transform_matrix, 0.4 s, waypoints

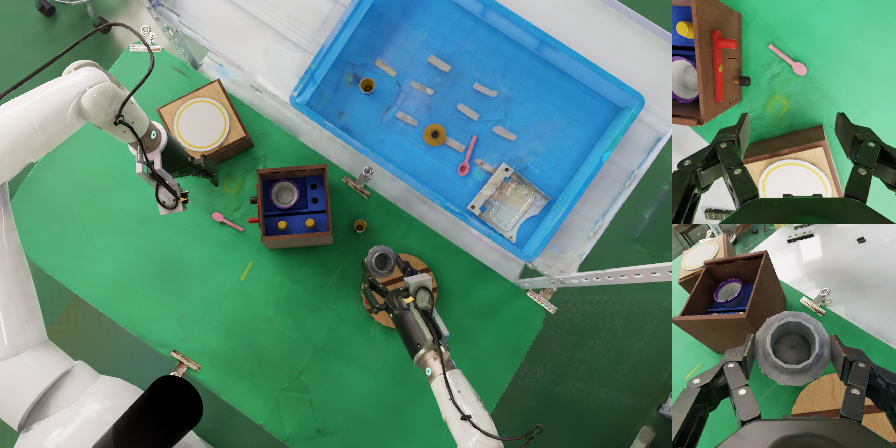R 497 -128 194, 41 75 -52, 75 -60 -27, 68. L 396 274 187, 0 -21 -98, -71 69 -15, 78. Camera 329 -141 1539, 13 10 -99, 60 -80 0
right matrix: 0.516 0.750 0.414 0.497 0.275 -0.603 0.749 -0.128 0.811 -0.273 -0.517 0.194; gripper: 0.068
left matrix: -0.707 -0.708 -0.002 0.396 -0.691 0.690 -0.214 0.274 0.153 -0.150 -0.977 0.187; gripper: 0.078

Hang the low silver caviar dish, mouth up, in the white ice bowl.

right matrix: 0.397 0.886 0.239 0.502 0.530 -0.434 0.728 0.027 0.749 -0.162 -0.642 0.194; gripper: 0.054
left matrix: -0.707 -0.707 -0.003 0.396 -0.690 0.691 -0.215 0.274 0.154 -0.150 -0.977 0.187
